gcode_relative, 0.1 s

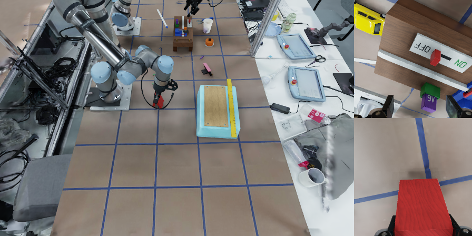R 307 -459 87, -25 5 -97, -19 -98 0, 63. L 514 285 171, -61 -5 -79, 33 -92 -19, 70. Camera 434 -1117 997, 0 49 -87, 100 -1 -1

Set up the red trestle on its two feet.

T1 G91 G1 X11.6 Y19.9 Z-0.1 A0.0 B-0.1 C6.6 S22.2
T2 G91 G1 X-3.4 Y13.9 Z-1.7 A2.6 B-3.5 C5.8 S70.0
